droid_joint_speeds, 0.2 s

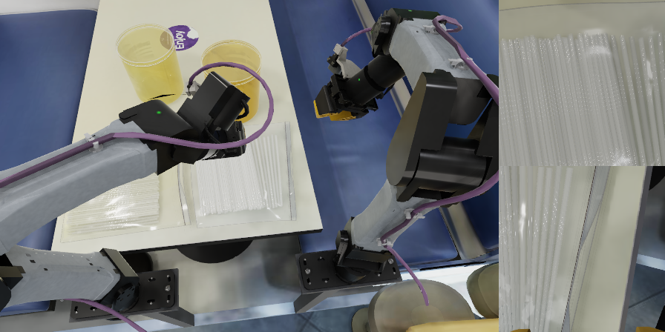R joints -15 93 76 -72 -29 -19, 297 -226 151, 13 47 -87, 10 -88 -46, 35. L joints -51 75 58 -40 -18 -43, 245 3 170, 56 -22 -80, -12 -98 18, 45. Camera -122 -9 696, 49 -6 -87, -12 -99 0

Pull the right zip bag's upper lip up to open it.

[0.00, 0.20, -0.03, 0.03, -0.12, -0.11, 0.72, -0.16, 0.22, -0.02, 0.24, -0.07, -0.14, 0.60]
